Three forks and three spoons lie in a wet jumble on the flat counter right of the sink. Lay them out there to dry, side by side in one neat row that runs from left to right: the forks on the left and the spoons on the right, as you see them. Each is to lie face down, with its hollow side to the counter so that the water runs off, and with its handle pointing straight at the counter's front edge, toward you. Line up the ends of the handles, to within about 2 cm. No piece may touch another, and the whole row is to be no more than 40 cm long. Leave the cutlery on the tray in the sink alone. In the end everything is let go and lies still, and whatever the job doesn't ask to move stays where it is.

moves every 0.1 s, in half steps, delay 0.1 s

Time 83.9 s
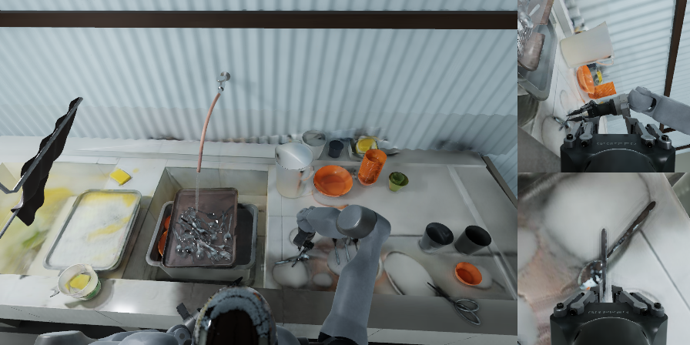C549 R546815393499600499421500561018e575669347 L477766346570501572519403483041e350715274

R504502498
R504502498
hold
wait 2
R500500498500500500483
R500500500500500500483
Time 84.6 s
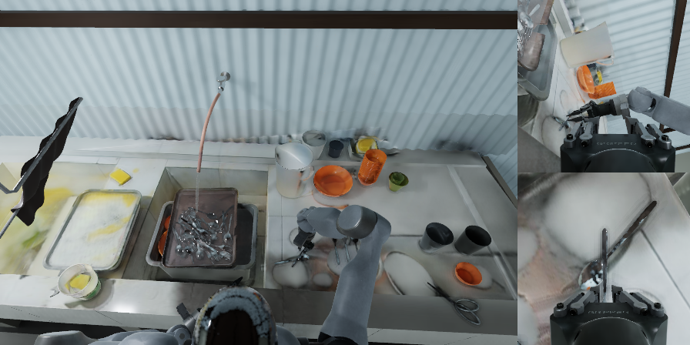C549 R547815393499600499421500561011e575669347 L477766346570501572519403483041e350715274

R500500500500500500490
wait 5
R500496500
R500490500
R500470500
R500454500498502500497
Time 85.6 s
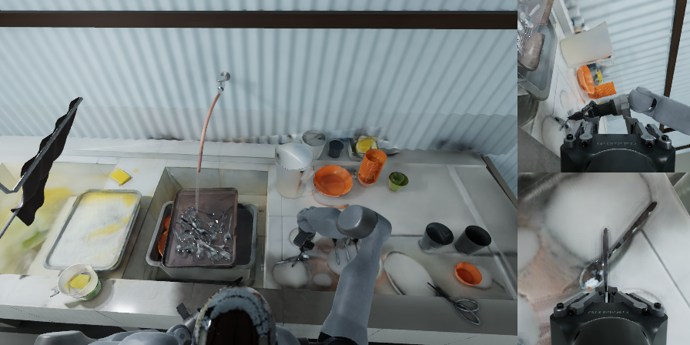C549 R547813393499600499421500561004e576667346 L477766346570501572519403483041e350715274

R498442494496518504497
R495440488494532506497
R497442480493552510497 L502500500
R495446474491566513497 L504500502e501508488
R498450468491572515497 L529500510502506500500e510528491
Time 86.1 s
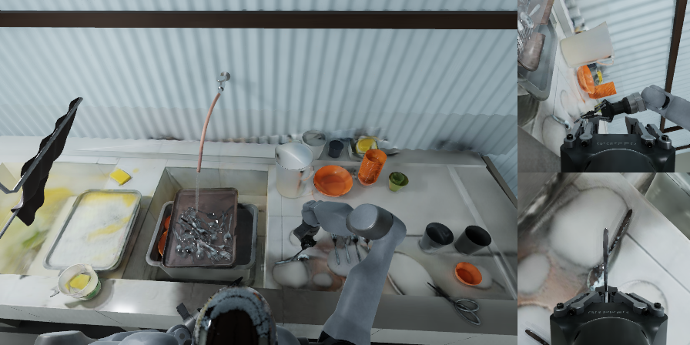C549 R547799389492599494448501586004e585661339 L478766346570501571519403483041e351717275

R496452468493574516497e585494439 L553500519502510502500
R498452466497574518497e594500427 L584502536506514504500
R492450466499574520497 L609502546508520504500
R492448466501572520497 L619502554508522504500
R492448466503572520497 L617504556508520506500
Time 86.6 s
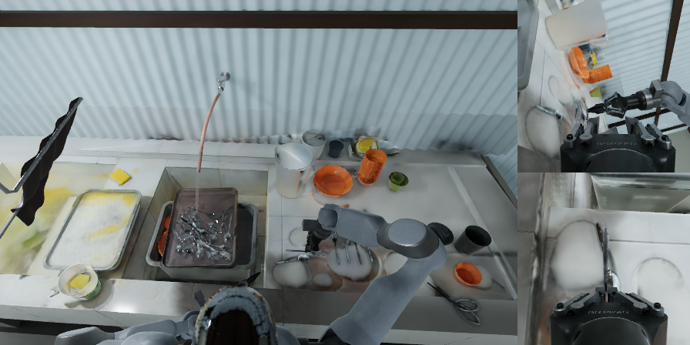C549 R547788381475597503515501599004e605660321 L501767353580501560519405477041e359732280

R492450464505574520497 L613504556508516506500e575590548
R490450462507572520497 L607504554506514504500e581582546
R490450462511570517497e564532386 L591504557504506502500
R488448463513570515497e548532393 L583504558
R490458462509558510497 L577504550
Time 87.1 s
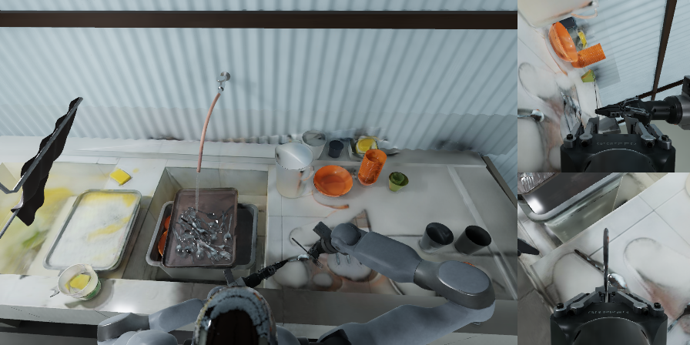C549 R547775375472591531575500566004e622666296 L527768366586501551519406470041e377751293

R490466466508546508497 L575504546
R493480482506524506497 L565504545
R489490491502504504497e494472498 L560504541e563532523
R498496500e485452515 L548506533e555526513
L540504528
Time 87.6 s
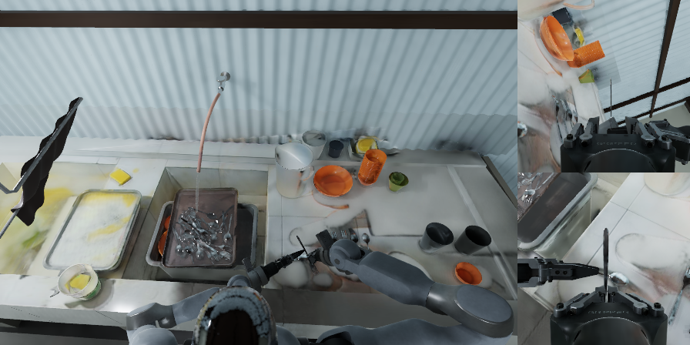C549 R546771371475588540586502550004e626669286 L544768375586501551518406470041e392758301

L521506517
Re494488506 L508500508
Re494484506
hold
hold
